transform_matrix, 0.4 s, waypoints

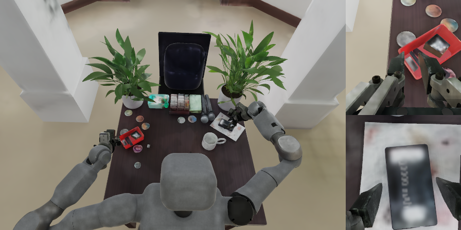R 630 -333 26, 20 35 -91, 88 -47 2, 72. L 427 373 169, 71 1 -70, 1 -100 0, 19. Camera -154 47 1286, 56 0 -83, 3 -100 2
right matrix: 0.420 0.885 0.202 0.630 0.813 -0.465 0.350 -0.333 0.404 0.017 -0.915 0.026; gripper: 0.072
left matrix: 0.704 0.012 0.710 0.427 0.008 -1.000 0.010 0.373 0.710 -0.001 -0.704 0.169; gripper: 0.019

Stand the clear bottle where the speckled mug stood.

right matrix: 0.350 0.918 0.189 0.607 0.810 -0.398 0.431 -0.322 0.470 0.002 -0.882 0.112; gripper: 0.078
left matrix: 0.704 0.013 0.710 0.427 0.007 -1.000 0.011 0.373 0.710 -0.002 -0.704 0.169
